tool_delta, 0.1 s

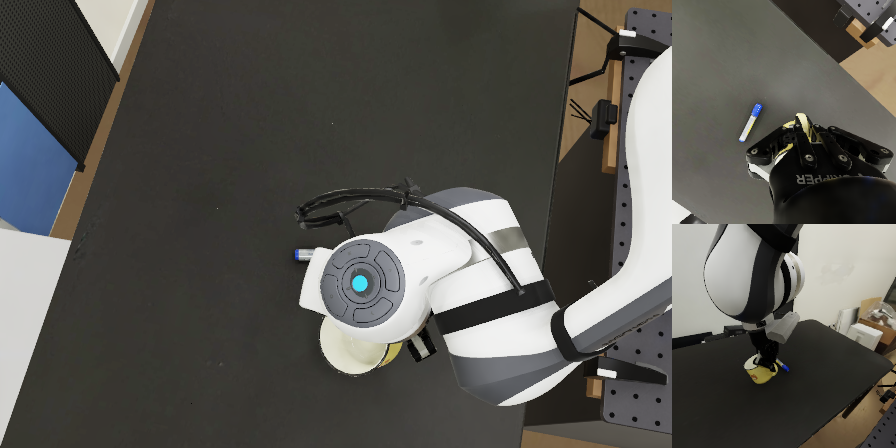R 90 858 156, 21 97 12, 46 1 -89, 14. Camera 989, 0 95 30, 100 0 0

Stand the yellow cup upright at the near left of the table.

R491538511496485512487
